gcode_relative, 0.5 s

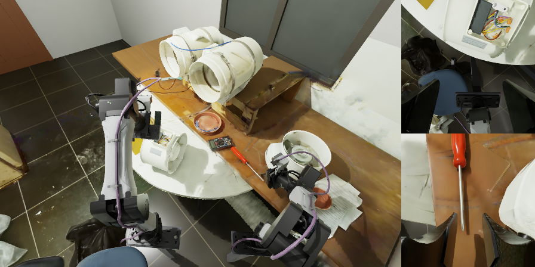R 275 -261 65, 76 48 -44, 56 -82 8, 34. L 274 254 281, 46 -1 -89, 2 -100 2, 87. Camera -120 34 827, 62 2 -78, 6 -100 2

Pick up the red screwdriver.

T1 G91 G1 X3.3 Y-0.7 Z-12.5 A0.3 B-2.4 C1.9 S33.6
